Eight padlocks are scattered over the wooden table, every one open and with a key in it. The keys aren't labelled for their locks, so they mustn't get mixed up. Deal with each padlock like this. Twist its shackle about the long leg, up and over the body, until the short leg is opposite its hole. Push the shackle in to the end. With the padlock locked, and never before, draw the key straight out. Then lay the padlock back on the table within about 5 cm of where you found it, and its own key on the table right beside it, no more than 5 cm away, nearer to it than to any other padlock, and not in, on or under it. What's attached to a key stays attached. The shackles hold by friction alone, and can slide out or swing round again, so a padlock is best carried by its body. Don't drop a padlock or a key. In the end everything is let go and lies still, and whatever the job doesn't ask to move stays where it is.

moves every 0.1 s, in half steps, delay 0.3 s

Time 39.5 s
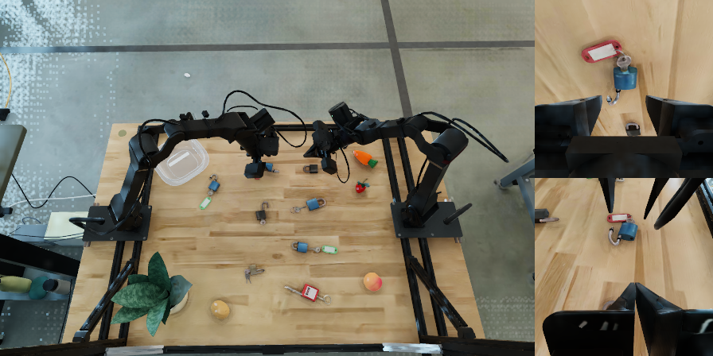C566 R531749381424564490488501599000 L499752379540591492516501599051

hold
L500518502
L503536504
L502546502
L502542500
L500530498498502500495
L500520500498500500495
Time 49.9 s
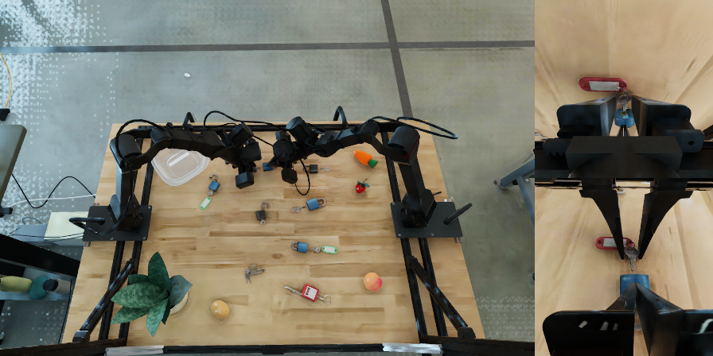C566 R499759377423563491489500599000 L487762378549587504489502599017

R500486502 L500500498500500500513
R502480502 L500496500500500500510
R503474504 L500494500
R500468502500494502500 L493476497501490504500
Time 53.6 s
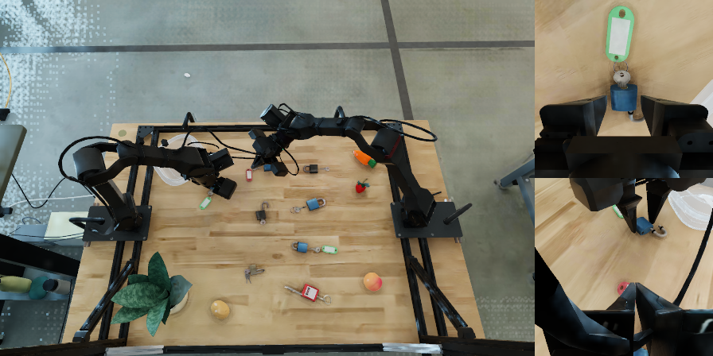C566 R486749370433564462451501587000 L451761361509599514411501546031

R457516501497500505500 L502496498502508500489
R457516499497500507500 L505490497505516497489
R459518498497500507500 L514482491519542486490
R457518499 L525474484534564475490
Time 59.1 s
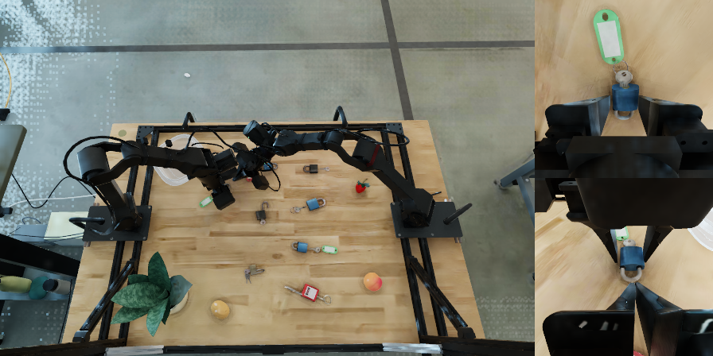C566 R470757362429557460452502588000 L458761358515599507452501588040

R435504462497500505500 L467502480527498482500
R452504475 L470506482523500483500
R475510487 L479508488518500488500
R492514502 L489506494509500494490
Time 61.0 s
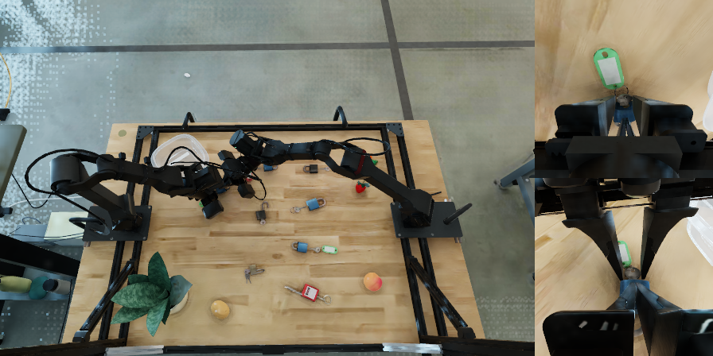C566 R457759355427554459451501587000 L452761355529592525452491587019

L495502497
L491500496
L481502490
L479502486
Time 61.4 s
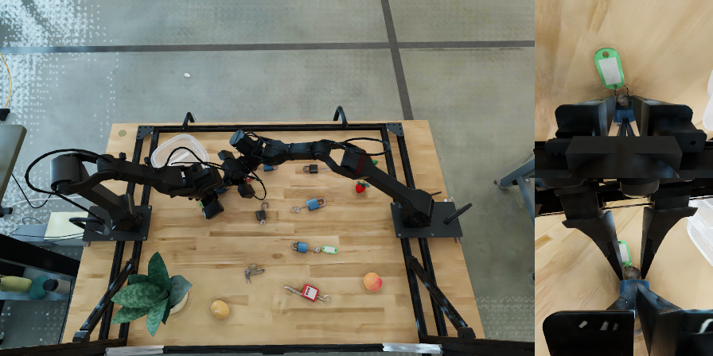C566 R457759355427554459451501587000 L452761355529592526452490587019

L479500488
L482500492
L489500496
hold
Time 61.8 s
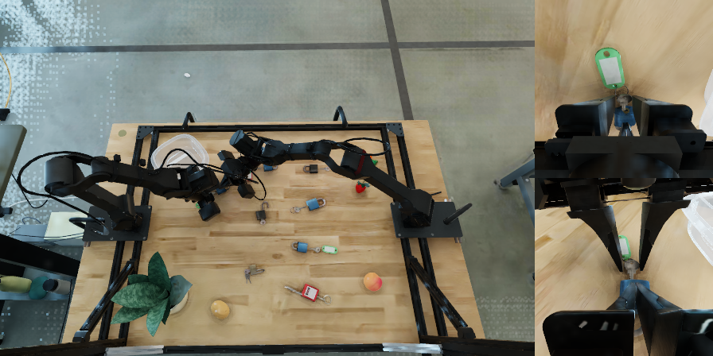C566 R457759355427554459451501587000 L448761353529592525452491588019

hold
hold
hold
R500494500 L500500500500500500514
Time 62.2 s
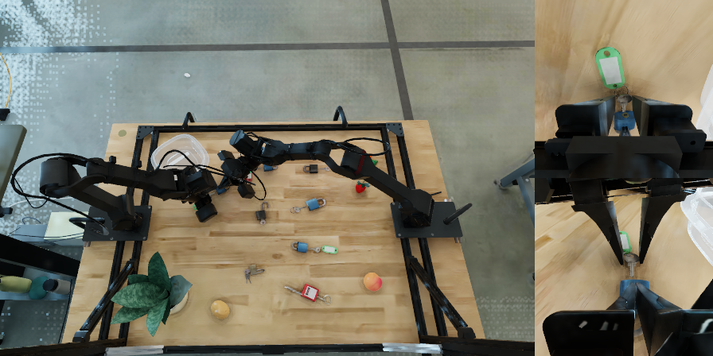C566 R457759355427554459451501587000 L447761352529592525452491587019

R498486502 L500500500500500500513
R502480502 L502496500502500500510
R505474505 L500496500
R506470501502514500500 L500490500500502498500
R507464496502528498500 L502486500499506496500
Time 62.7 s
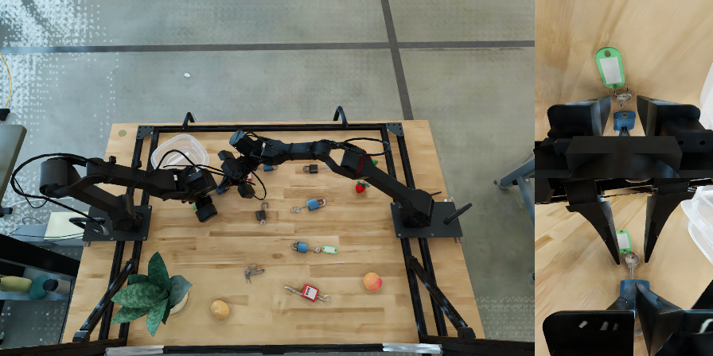C566 R458759355427555458451502587000 L447761352529592526452491587030

R525466483502556489540 L504472497502520489469
R541460473503576485540 L505462497505534483469
R552468467502586481540 L507458494506540478482
R556478464498586482524 L512458491504540479500
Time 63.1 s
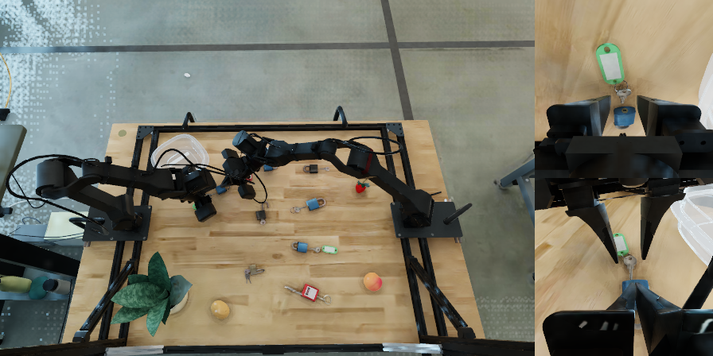C566 R460755355424558469464502593004 L447758352532591525455491589024

R558488463494588483511 L518464488502538479500
R556492464492586483500 L521466485499538478500
R555494462488586484500 L527476480497538478500
R555496462487586486500 L532482479497540478500
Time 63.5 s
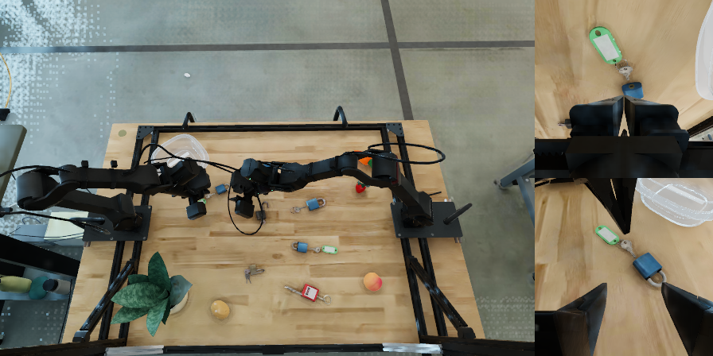C566 R471750346431570519528502596052 L450750351552584515481495598000

R555500462483586489500 L534496477497538478500
R553504462481584490500 L534502477496538478500
R546504466482576493500 L530508479494534483500
R541504469483568497500 L527510482493532485500
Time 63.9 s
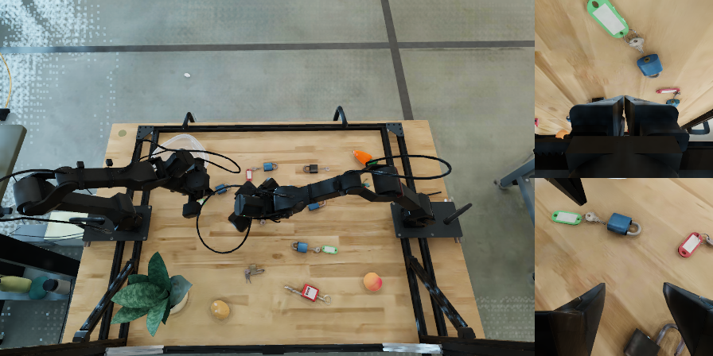C566 R481751340457579544573501568052 L455746347565576499504498600000

R528502478487546499500 L520508490496522489500
R515498485492528500500 L513504493498514492500
R505496493496512501500 L505502497499506496500
R500494498
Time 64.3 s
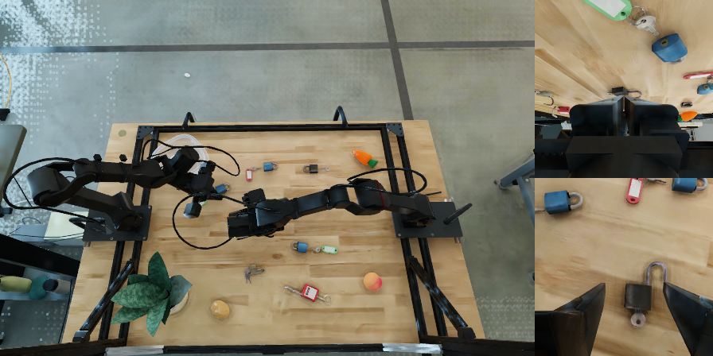C566 R491753334489586550598501519052 L462748343572566479528501596000

R496494499
R496494499
R498494498
R498494498
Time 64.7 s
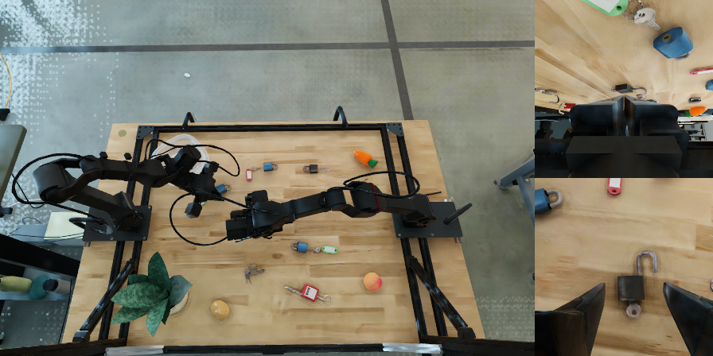C566 R492753333492587550599500515052 L462748343572565477529501596000

R498496500
hold
hold
hold
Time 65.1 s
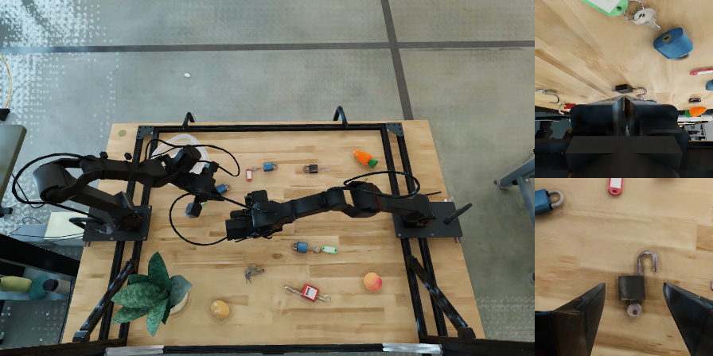C566 R491753333492587549599501515052 L462748343572565477529501596000

hold
R498518500
R499534504500498502500
R499542504
R500542502
R498528500500500500495
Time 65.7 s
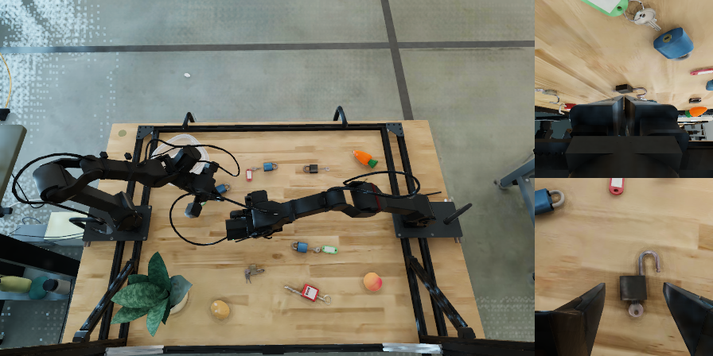C566 R491756333491587549599502515052 L462748343572565477530501596000

R500520500500500500495
R500508500500500500468
R500504500500500500470
R500500500500500500481
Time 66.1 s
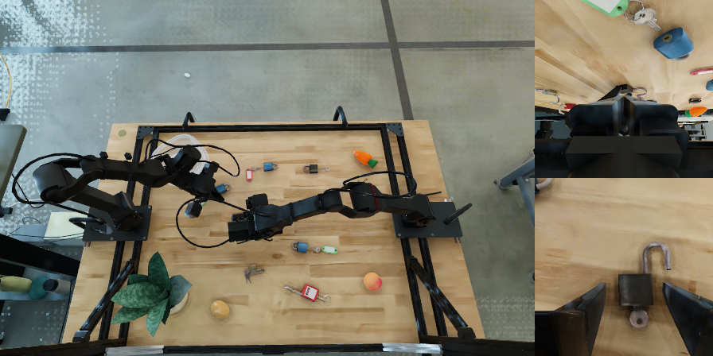C566 R491762333490587549599502516050 L462748343572565477530501596000

R500500500500500500489
R500500500500500500489
R500500502500500500489
L506504501
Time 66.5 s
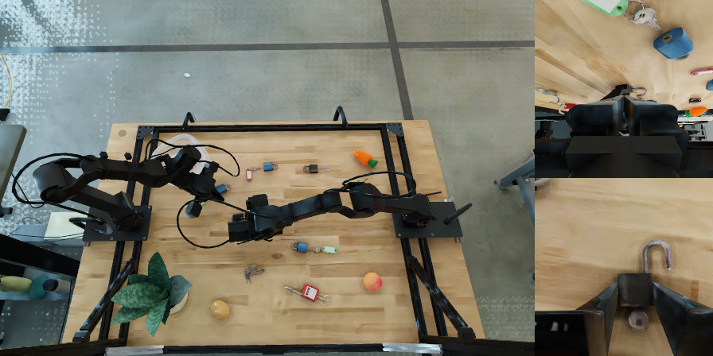C566 R491762333490587549599502516031 L462748343572565477530501596000

L513506501
R500496500502490500490 L528510506499500496500
R500494500504480499490 L537516509497500495500
R500488500524446507490 L541520510497498495500
R498482500541418518490 L540522508499500494500
R498484500544406526490 L539522508499500494500
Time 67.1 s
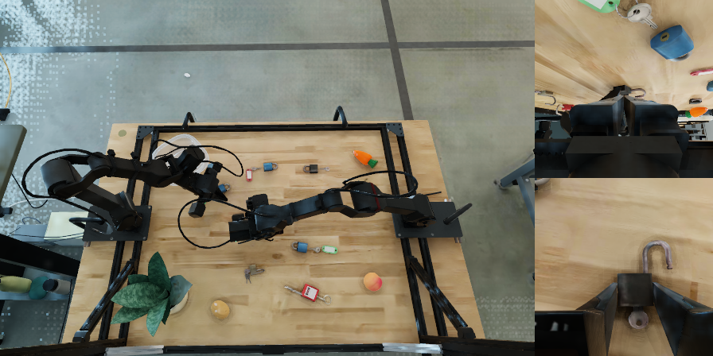C566 R491762334488586549598502520031 L466750344573564477530501595000

R498486500539404529490 L539522510
R500492502521414520490 L536518507497500496500
R500496500508422507490 L535512501497500495500
R498496498500446500490 L524508497
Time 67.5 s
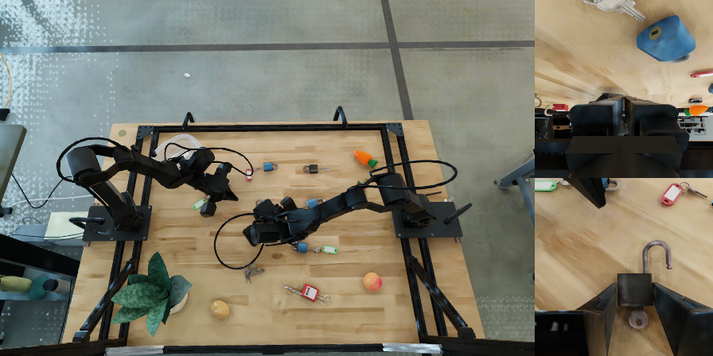C566 R491759333444567548566502575031 L475755346576561476530501596000

R500500500502466500490 L516502497
R498496498500486502490 L506502499
hold
hold
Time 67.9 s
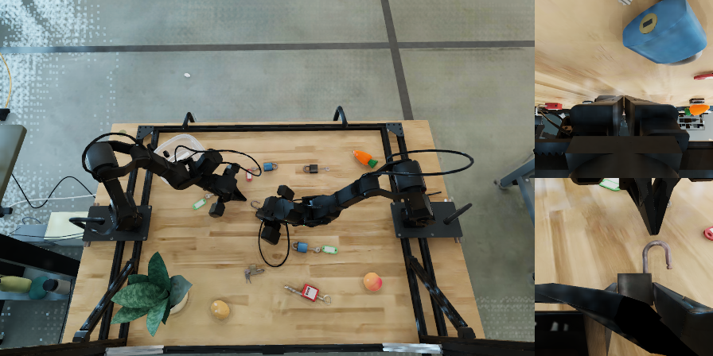C566 R492759332427565522530501595031 L480757346577558475530501595000

hold
L514508497
L529514492
L533510491
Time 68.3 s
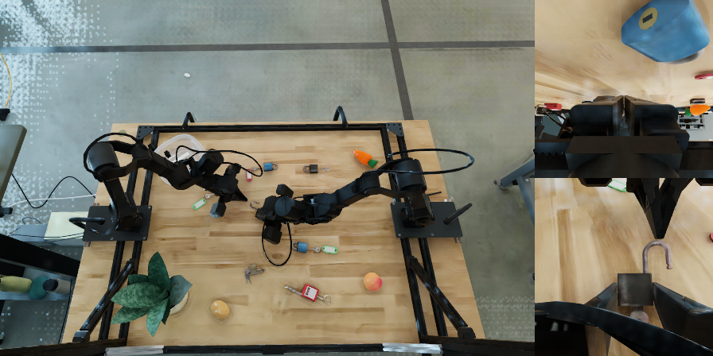C566 R492759332427565521528501596031 L481757346577558475530501595000

L529506492
L520488496
L512472500
L507464492
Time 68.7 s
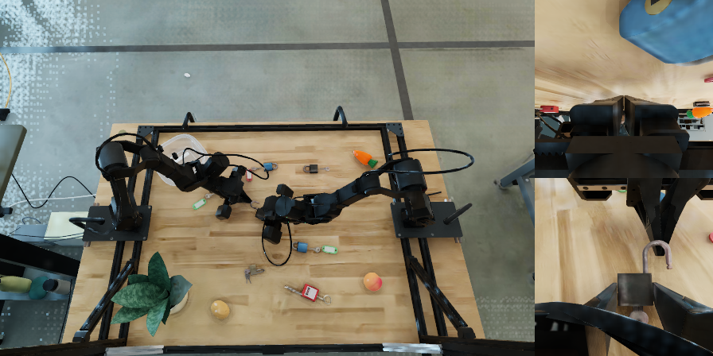C566 R492759332426564521528501596031 L485759345577559475530501595000

L506466489
L500474480
L497478474
L490490469
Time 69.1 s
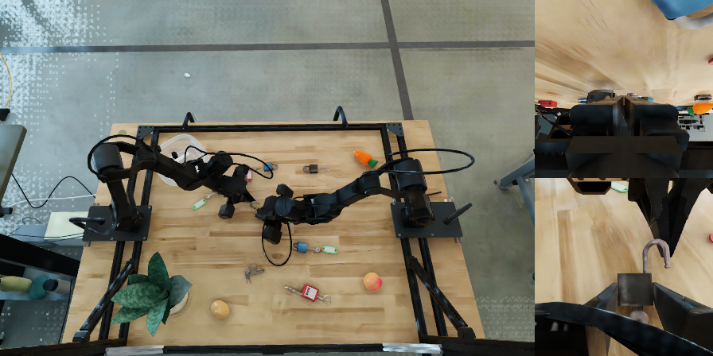C566 R492759332426564521528501596031 L488754344577559475530501596000

L487498468
L484510473
L486514481
L490512492
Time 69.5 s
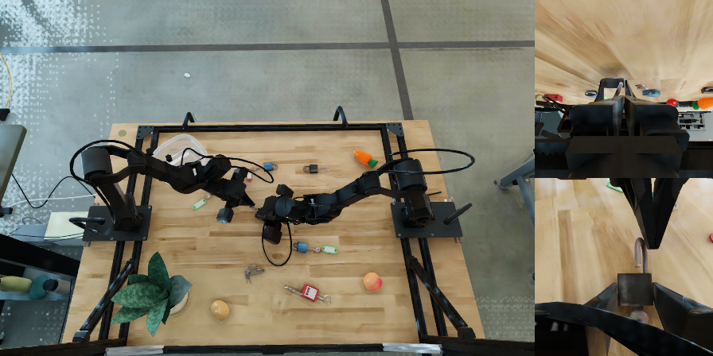C566 R492759332426564521528501596031 L487751339577559476530501596000

L494508501
L489502508
L484498512
L482500512
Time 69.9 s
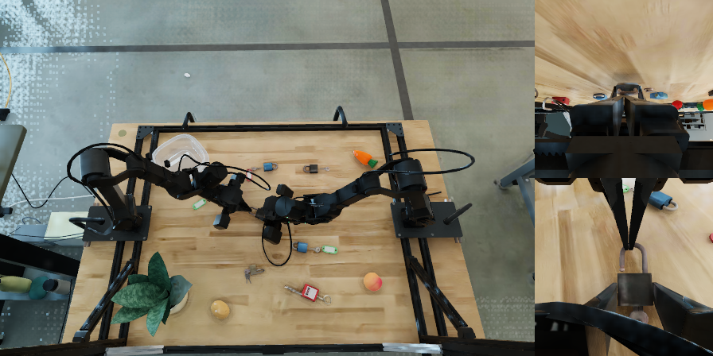C566 R492759332426564521528501596031 L485753335577559476530501595000

L482506510
L497506505
L510504498
L517506494
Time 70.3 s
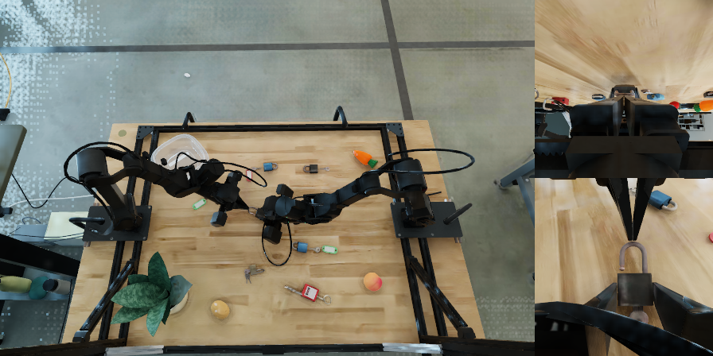C566 R492759332426564521528501596031 L482753337577559476529501596000

L520508496
L514506497
L506502499
hold
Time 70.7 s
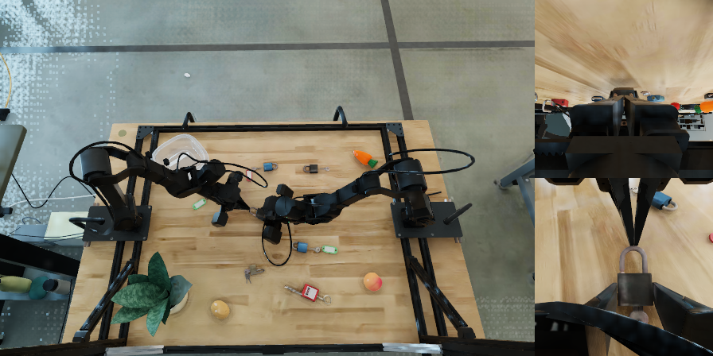C566 R492759332426565521528501596031 L483754337577559475530501595000

hold
R498496500
hold
L489498504
L475500509
R498502500498500490490 L477502507
R502508498494500481490 L486502503
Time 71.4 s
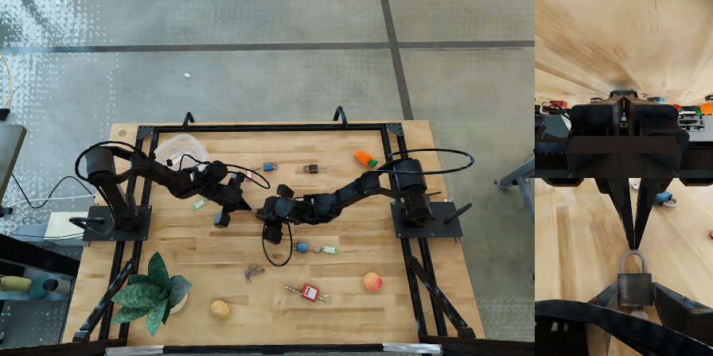C566 R492759332427565521528501596031 L484755337577559476529501596000

R502514498488500464490 L500498500
R502522500485500450490 L505498497
R502518500489500459490 L515500495
R506516499493498475490 L525504493
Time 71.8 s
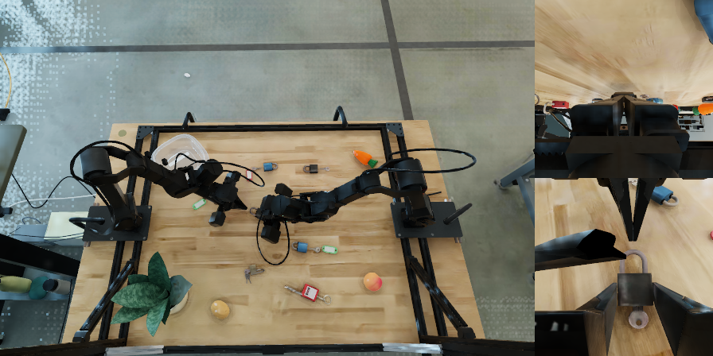C566 R491759332432571520529501596031 L481755338577559476529501596000

R502508500498500490514 L529506492
R502504500499500496510 L531504492
R508504498500500498507 L527504492500498502500
R514502497 L523504493501500504500
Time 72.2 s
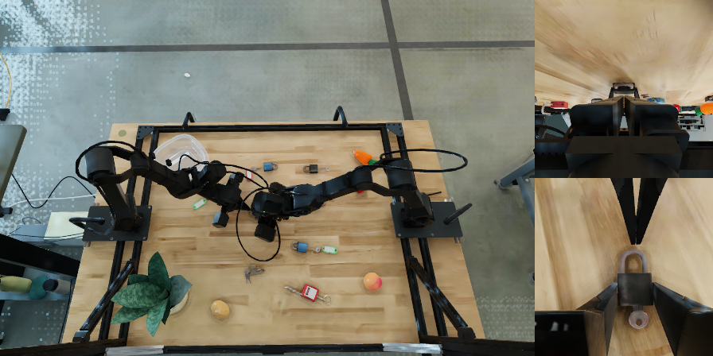C566 R492762332450586514529501596032 L484756337577559476530501595000

R526502497 L525504493502500510500
R534502495 L527504492503500514500
R529506494 L521506494504500509500
R522508496 L512512498
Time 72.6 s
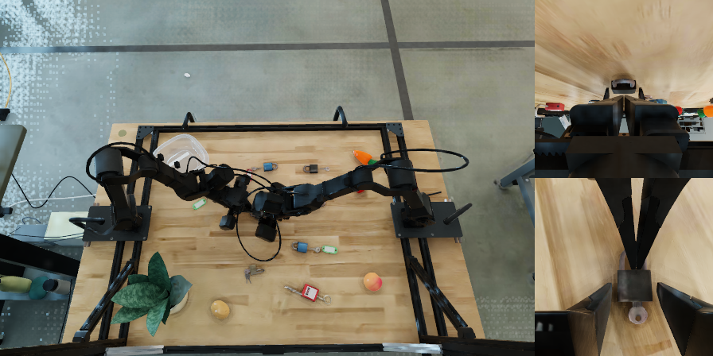C566 R493762332451586514529501596041 L489757335576561476529501596000

R514508497500502498489 L504512501
R506506499500502498489 L502508502
R504504499500500498493 L498508500
R504504499 L498506498
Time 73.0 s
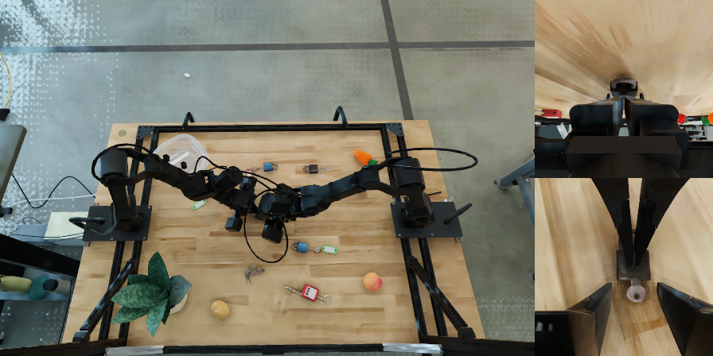C566 R498762331451586513529501596039 L493758334572565477530501596000

R504504499 L496506499
R504504499 L496504499
R502504500 L496506501
L496506501
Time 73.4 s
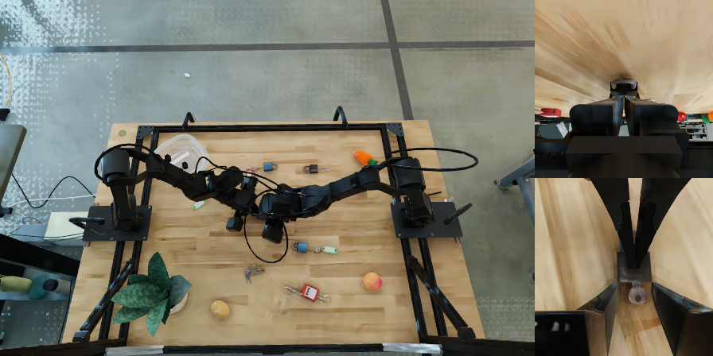C566 R498762331451586514530502595030 L493758334573564477530501595000

L496506501
L496506501
L498506498
L498506498
R504500501500498500491 L498504500
R507500503500498500491 L498504500
R507500503500498500481 L496504501
R502500502500498500485
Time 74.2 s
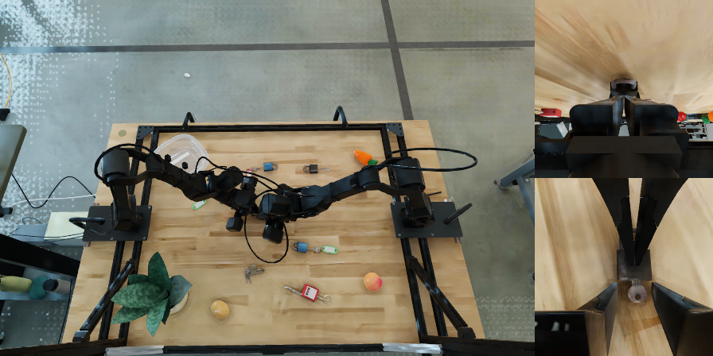C566 R498763331452587514529501596029 L493758334573564477530501595000

R502502500500500500491 L498504500
R502500500500500500492 L498504500
R500500502500500500492 L496506499
R506500499 L498504500
